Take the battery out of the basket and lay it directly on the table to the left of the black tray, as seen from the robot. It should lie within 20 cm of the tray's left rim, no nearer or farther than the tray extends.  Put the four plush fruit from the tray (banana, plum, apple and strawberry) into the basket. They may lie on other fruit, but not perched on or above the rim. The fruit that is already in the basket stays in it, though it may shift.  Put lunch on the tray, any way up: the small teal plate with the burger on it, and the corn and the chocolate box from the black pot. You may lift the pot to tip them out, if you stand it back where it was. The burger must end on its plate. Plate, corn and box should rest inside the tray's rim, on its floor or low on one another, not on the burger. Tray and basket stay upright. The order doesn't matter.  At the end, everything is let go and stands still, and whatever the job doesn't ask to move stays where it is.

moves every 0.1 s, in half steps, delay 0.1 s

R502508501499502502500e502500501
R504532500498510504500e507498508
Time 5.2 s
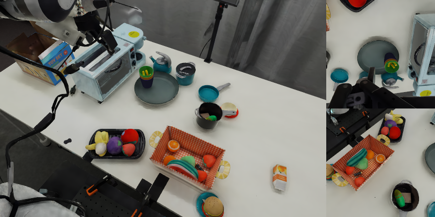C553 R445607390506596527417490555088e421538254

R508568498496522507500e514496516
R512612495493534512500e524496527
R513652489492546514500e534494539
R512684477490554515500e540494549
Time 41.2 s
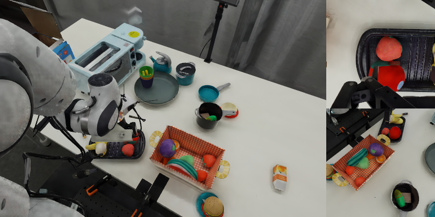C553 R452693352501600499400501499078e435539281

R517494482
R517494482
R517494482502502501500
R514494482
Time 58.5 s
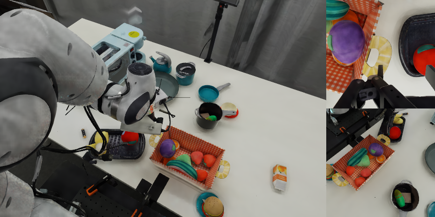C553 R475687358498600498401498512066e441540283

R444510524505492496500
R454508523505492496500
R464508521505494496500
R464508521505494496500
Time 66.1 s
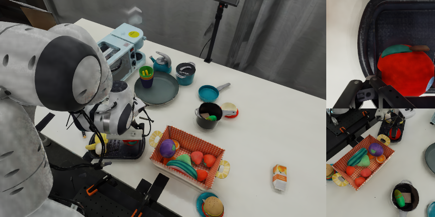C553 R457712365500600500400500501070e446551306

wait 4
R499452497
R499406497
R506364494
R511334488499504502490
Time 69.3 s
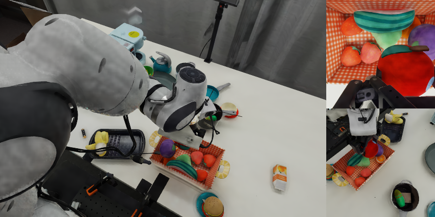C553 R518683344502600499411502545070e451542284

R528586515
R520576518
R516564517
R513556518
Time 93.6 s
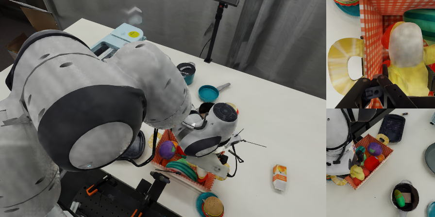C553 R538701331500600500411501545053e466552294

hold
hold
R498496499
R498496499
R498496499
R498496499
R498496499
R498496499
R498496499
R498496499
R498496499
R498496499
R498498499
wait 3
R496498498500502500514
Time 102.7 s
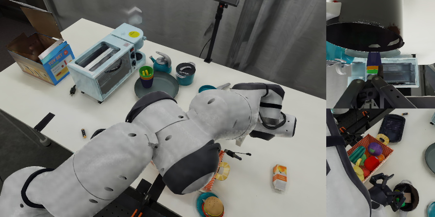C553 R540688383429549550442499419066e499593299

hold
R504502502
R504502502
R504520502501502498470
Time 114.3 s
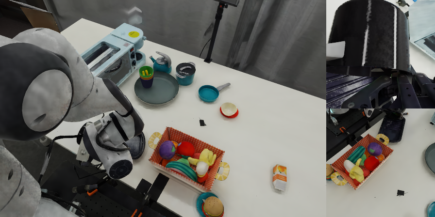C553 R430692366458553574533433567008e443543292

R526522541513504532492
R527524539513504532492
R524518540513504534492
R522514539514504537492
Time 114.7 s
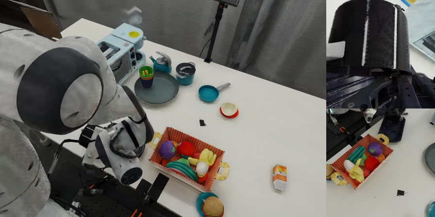C553 R432695366452545575540435564008e452549299

R521510541515504540492
R522508539514504542492
R520488538511504538492
R519468537512504533492
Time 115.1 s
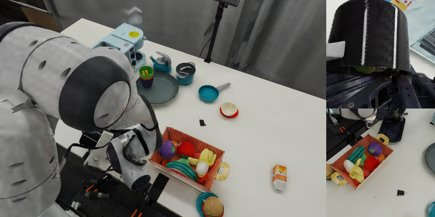C553 R433696367446534577550439561008e459554304

R520448535510504528492
R521432534510504524492
R524422531507504520492
R528414529508504518492
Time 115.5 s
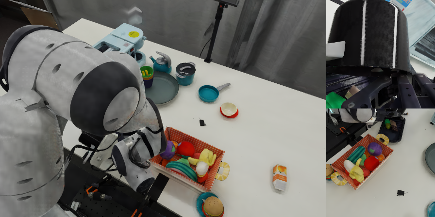C553 R433692368444528578555442560008e461554303

R529408522508504518492
R529406518507504517492
R529406513507504517492
R529406513508504515492
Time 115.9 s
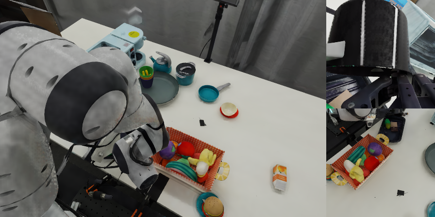C553 R436684368443525578557444560008e458550297

R524424515508504515492
R519442515507504513492
R515458515505502512492
R514468516506502510492
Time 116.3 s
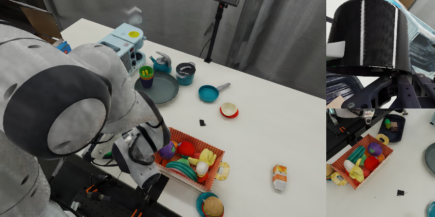C553 R437678368443523579558444559008e455546292

R515472519506502510492
R516472520506502510492
R516476517504502509492
R514484516503502506492
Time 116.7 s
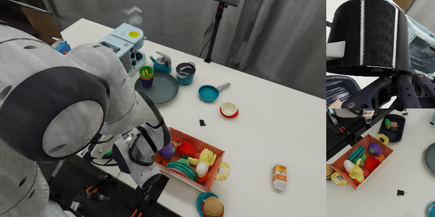C553 R438675369443520580561445557008e454546292

R510492512
R502498508
hold
R497504501
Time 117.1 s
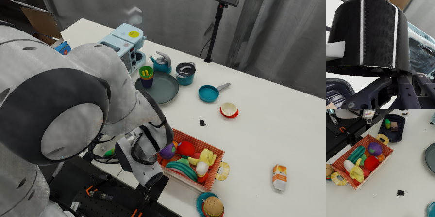C553 R439673370443518580562445556008e455546291

R496506500
R496506500
R496506500
R496506500
R496504500
R496504500
R497502501
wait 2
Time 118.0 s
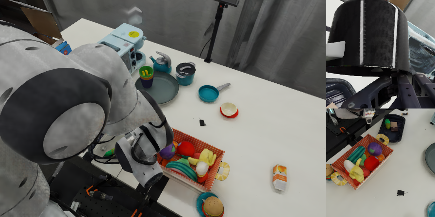C553 R439674370443518580562446557008e455546291

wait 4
R500492504500492484492
R500482509501484469492
R500478513500476457492
R500472513500474450492
R501470512500474445492
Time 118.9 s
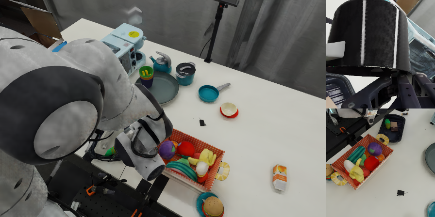C553 R438673372439526575548437561008e451544289

R502472510499474443492
R503476506499474443492
R505480507501476444492
R508484506501476444492
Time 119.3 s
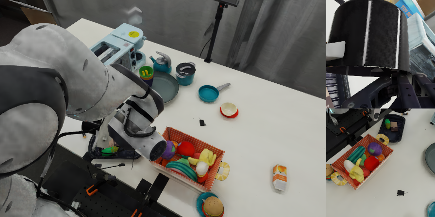C553 R438670375438540568525428565008e443541283

R508486506501476444492
R508488506501476444492
R510488507502476445492
R511490508502476445492
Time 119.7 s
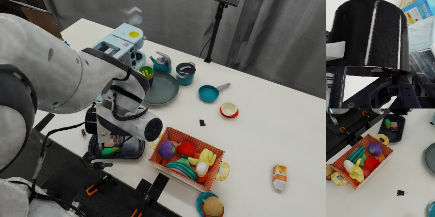C553 R437669377441555560497425566008e437539278

R513490509502476445492
R515492510502478445492
R515490510502478445492
R528488515503474447492
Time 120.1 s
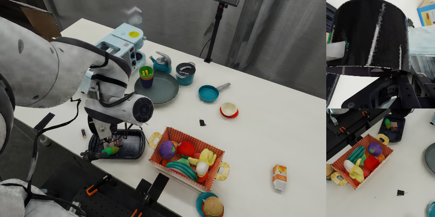C553 R437669379451570552467429562008e433538275

R541484520507472449492
R569480528510468456492
R589478532513466464492
R585484527511472472492
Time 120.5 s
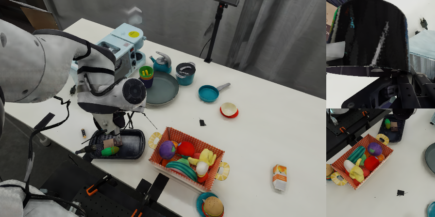C553 R441667382458578547442437552008e432538275

R599488528512472477492
R599490526513468480492
R587492524511472483492
R593492525514470482492
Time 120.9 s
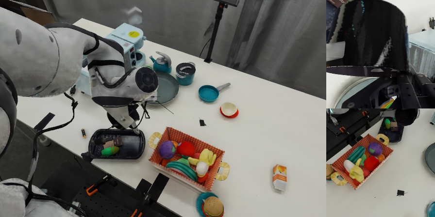C553 R452665384460580545430442541008e434538277

R596490524515468481492
R583490522513472484492
R592488520515470485492
R598488521517466484492
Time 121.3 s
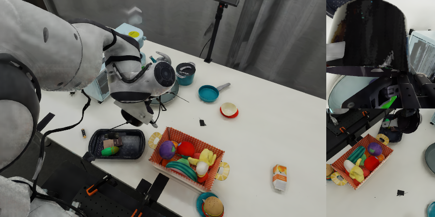C553 R464664387460580544419446524008e440539281

R589490516516470486492
R598490516517470484492
R601490515519468485492
R590490514516470486492
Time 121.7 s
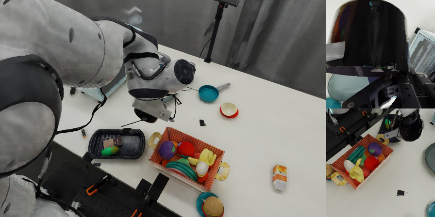C553 R476663389458580544413451506008e445541284

R597492513519470485492
R603494512521468486492
R595494510520470488492
R601498506522470489492
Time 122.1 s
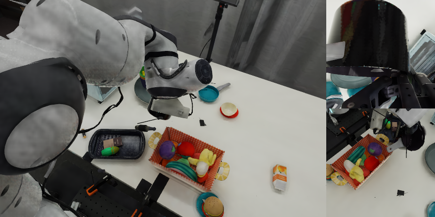C553 R488663390456578545411456489008e451543288

R606500505523468487492
R597502504522470489492
R601506502522470489492
R605510499524468490492
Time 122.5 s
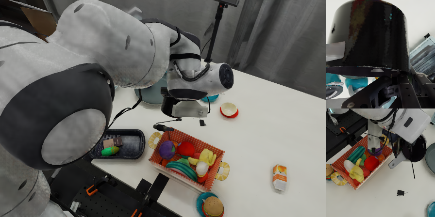C553 R500664389453575546412462471008e458547291

R600510499524470490492
R603516494524470493492
R605520490524470493492
R606522489524470493492
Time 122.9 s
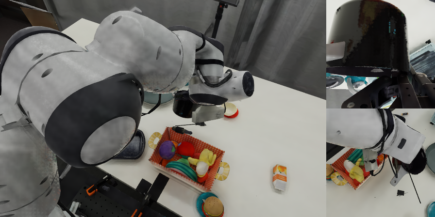C553 R511666388449572547416468457008e466552294

R606530489526470494492
R606534489528470495492
R597534493528472495492
R591544494530470495492
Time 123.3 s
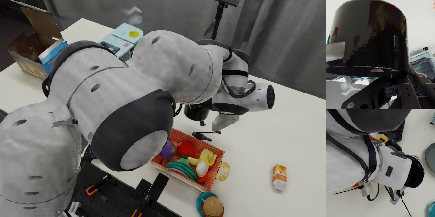C553 R525672384443567548423477440008e479562297

R588552497533468497492
R574544501529472497492
R564556507530474498492
R555564511532474499492
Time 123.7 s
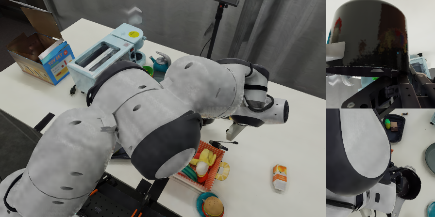C553 R534680382437560549432486428008e489574299

R547560514532476499492
R541560513525482500492
R535552512519488499492
R531540510514492499492
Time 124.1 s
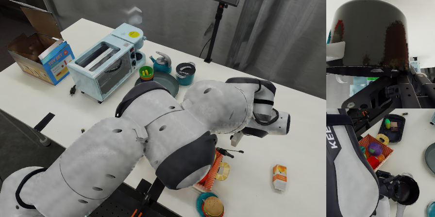C553 R537691383431554549439494421008e497587299

R527526510513494498492
R523516508510496498492
R521510507508496498492
R520508504508496498492
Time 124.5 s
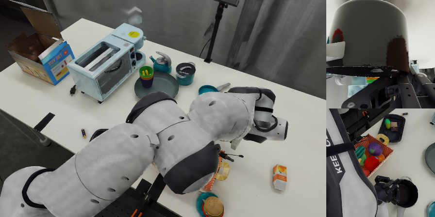C553 R538696383430552549440496420008e500594300

R519506503508496498492
R519502503506498497492
R517502502506498497492
R517504502506498497492
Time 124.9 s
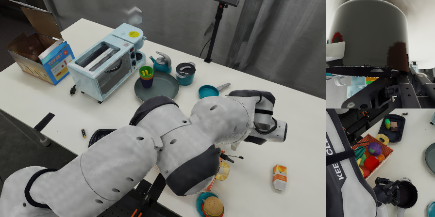C553 R538699383429551550441497419008e501597300

R514504503506498497492
R514504503
R514502503
R512502502
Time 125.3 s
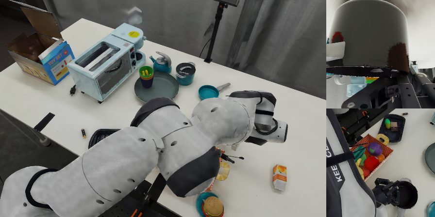C553 R539699384429550550442498419008e501598299

R512502502
R512502502
R512502502
R511502501
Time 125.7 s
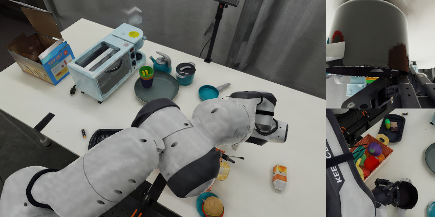C553 R540699384429550550442500418008e502599299

R507502499
R504502500
hold
hold
